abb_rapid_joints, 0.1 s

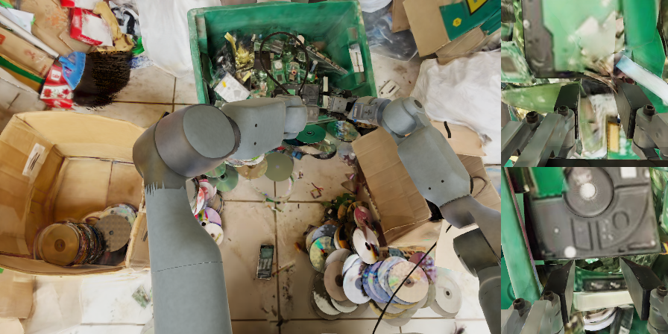R joints -16 65 -12 53 -20 6 -42, 741 -129 261, 58 49 -65, 78 -10 62, 41. L joints -30 -82 104 -65 -57 34 2, 721 28 283, 64 -4 -77, -77 2 -64, 27. Camera 148 196 1158, 37 -9 -92, -4 -100 9
T_ROB_R: MoveAbsJ [-16.2,65.4,-11.7,52.7,-20.4,5.9,-41.6], vmax, fine, tool0;
T_ROB_R: g_MoveTo 41.3;
T_ROB_L: MoveAbsJ [-29.8,-81.6,104.2,-65.2,-56.6,33.8,1.8], vmax, fine, tool0;
T_ROB_L: g_MoveTo 26.6;

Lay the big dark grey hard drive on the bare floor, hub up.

T_ROB_R: MoveAbsJ [-18.0,65.0,-10.9,58.1,-20.3,5.8,-39.4], vmax, fine, tool0;
T_ROB_R: g_MoveTo 41.7;
T_ROB_L: MoveAbsJ [-30.8,-81.4,102.8,-68.9,-55.6,33.0,-1.9], vmax, fine, tool0;
T_ROB_L: g_MoveTo 26.1;
